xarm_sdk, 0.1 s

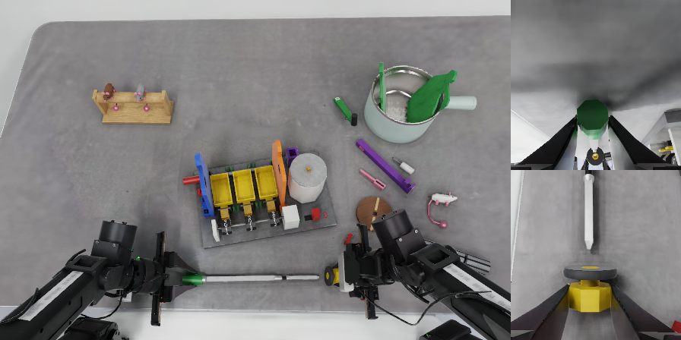R 148 -140 21, 1 54 -84, 100 1 2, 29. L 138 160 19, 7 -67 -74, 100 3 7, 20. Camera -1 2 866, 41 4 -91, 2 -100 -3
right.set_servo_cartesian([148.4, -140.2, 21.0, 178.9, -32.6, 91.1])
right.set_gripper_position(283)
left.set_servo_cartesian([137.6, 159.9, 18.9, 174.6, 42.1, 88.0])
left.set_gripper_position(195)

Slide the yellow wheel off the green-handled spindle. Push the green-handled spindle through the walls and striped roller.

right.set_servo_cartesian([145.5, -138.6, 20.4, 179.5, -33.1, 91.1])
right.set_gripper_position(417)
left.set_gripper_position(0)
